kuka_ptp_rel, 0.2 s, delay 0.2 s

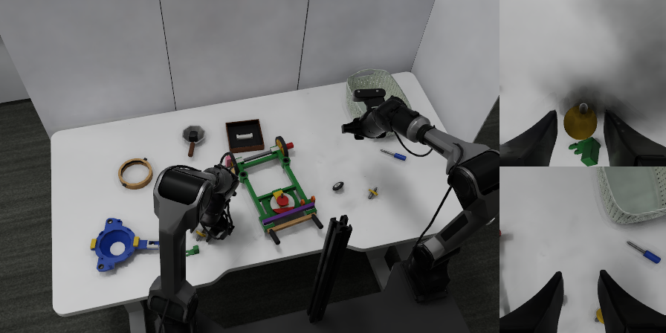R joints 18 83 -59 -17 43 33, 350 -245 184, 49 -5 -87, -11 -99 -1, 30. L joints -30 107 -49 20 50 -11, 234 215 20, -5 32 -95, -60 -77 -23, 40. Camera -433 230 1231, 57 -12 -81, -21 -98 0

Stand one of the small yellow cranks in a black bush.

R: GRIP(31.1)
L: GRIP(0.0)
